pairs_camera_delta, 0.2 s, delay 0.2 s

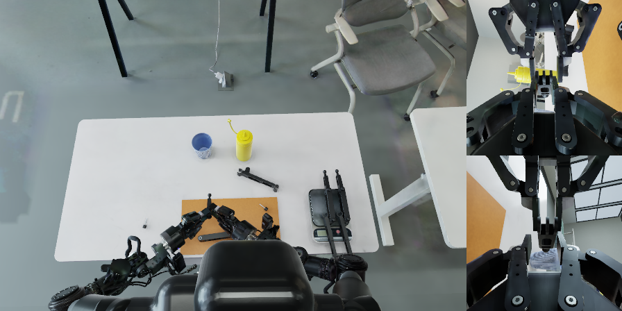R -69 190 1164, -75 -48 45, -3 -66 -75, 36. L -94 201 1151, 74 -52 42, 1 64 77, 21. Camera 1272, -1 -41 -91

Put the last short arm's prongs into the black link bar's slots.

R: position x=-2 y=-2 z=-1 rotation rx=+0.0 ry=-0.4 rz=+0.2 grip=-27 | L: position x=-1 y=+0 z=+1 rotation rx=-0.1 ry=-0.2 rz=+0.0 grip=-11
